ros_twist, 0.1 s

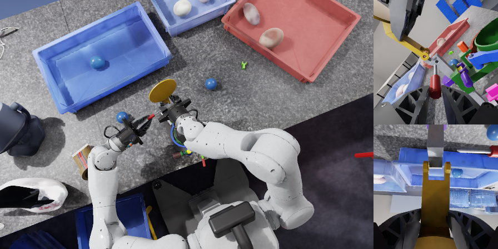R 551 14 308, 88 16 -44, -18 98 0, 34. L 523 111 218, 34 -92 -18, -70 -12 -71, 13. Camera 191 77 1257, 22 -10 -97, -41 -91 0

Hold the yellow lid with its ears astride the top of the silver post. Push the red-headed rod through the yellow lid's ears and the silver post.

right_twist: {linear: {x: -0.001, y: 0.000, z: 0.006}, angular: {x: 0.00, y: 0.00, z: 0.00}}
right_gripper: {position: 0.000}
left_twist: {linear: {x: 0.000, y: 0.000, z: 0.000}, angular: {x: 0.00, y: 0.00, z: 0.00}}
left_gripper: {position: 0.000}
